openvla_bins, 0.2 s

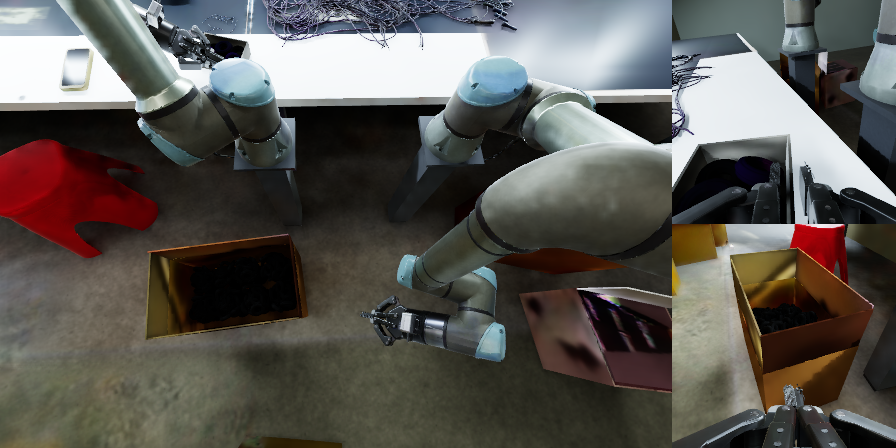R 87 251 757, -79 2 61, 20 -93 30, 0. L -348 -474 804, 88 30 37, -24 95 -20, 18. Camera 1296, 3 -30 -95

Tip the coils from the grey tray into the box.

128 128 128 128 128 128 0 128 128 127 128 128 128 52
